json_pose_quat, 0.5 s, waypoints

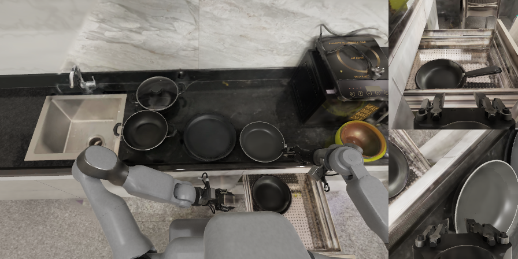R 434 -356 488, 44 33 -84, 51 68 53, 29. L 241 -124 380, -1 -77 -64, -100 0 1, 51. Camera 74 54 1447, 46 0 -89, -2 -100 -1
{"right": {"position": [0.434, -0.356, 0.488], "rotation": [0.156, 0.323, 0.903, 0.238], "gripper": 0.029}, "left": {"position": [0.241, -0.124, 0.380], "rotation": [0.302, 0.640, -0.640, 0.298], "gripper": 0.051}}

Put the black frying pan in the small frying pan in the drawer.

{"right": {"position": [0.446, -0.348, 0.465], "rotation": [0.155, 0.323, 0.903, 0.237], "gripper": 0.028}, "left": {"rotation": [0.303, 0.640, -0.640, 0.297], "gripper": 0.052}}
